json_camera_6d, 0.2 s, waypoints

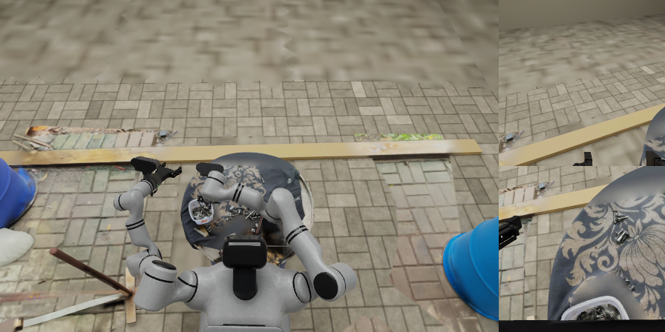R -173 150 1229, -19 29 94, 98 14 16, 10. L -338 6 1280, 20 -33 92, 96 26 -11, 66. Camera 1227, 1 -53 -85
{"right": {"position": [-0.173, 0.150, 1.229], "rotation": [0.084, -0.948, 0.308, 0.978, 0.139, 0.159], "gripper": 0.010}, "left": {"position": [-0.338, 0.006, 1.280], "rotation": [0.204, -0.905, -0.373, 0.958, 0.263, -0.115], "gripper": 0.066}}

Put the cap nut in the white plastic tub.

{"right": {"position": [-0.207, 0.169, 1.250], "rotation": [0.194, -0.938, 0.288, 0.954, 0.248, 0.167], "gripper": 0.000}, "left": {"position": [-0.338, 0.006, 1.280], "rotation": [0.204, -0.905, -0.373, 0.958, 0.263, -0.115], "gripper": 0.066}}
